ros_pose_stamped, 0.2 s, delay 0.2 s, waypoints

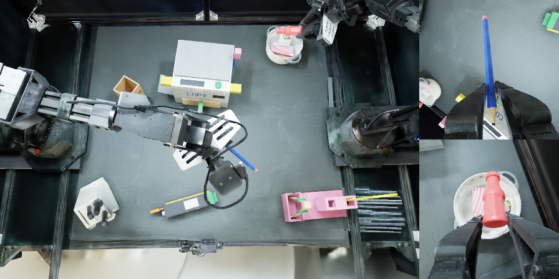R 309 -288 117, 16 62 -77, 97 -26 0, 27. L -74 -37 252, 8 -39 -92, -52 77 -38, 10. Camera -236 -4 906, 25 0 -97, -1 -100 0
right_pose: {position: {x: 0.3093, y: -0.2877, z: 0.1168}, orientation: {x: -0.745, y: -0.574, z: -0.271, w: 0.207}}
right_gripper: {position: 0.0275}
left_pose: {position: {x: -0.0744, y: -0.0375, z: 0.2525}, orientation: {x: 0.271, y: -0.940, z: 0.205, w: 0.014}}
left_gripper: {position: 0.0097}

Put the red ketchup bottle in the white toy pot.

right_pose: {position: {x: 0.3096, y: -0.2879, z: 0.1172}, orientation: {x: -0.745, y: -0.574, z: -0.270, w: 0.208}}
right_gripper: {position: 0.0116}
left_pose: {position: {x: -0.0765, y: -0.0453, z: 0.2503}, orientation: {x: 0.275, y: -0.936, z: 0.220, w: 0.019}}
left_gripper: {position: 0.0000}
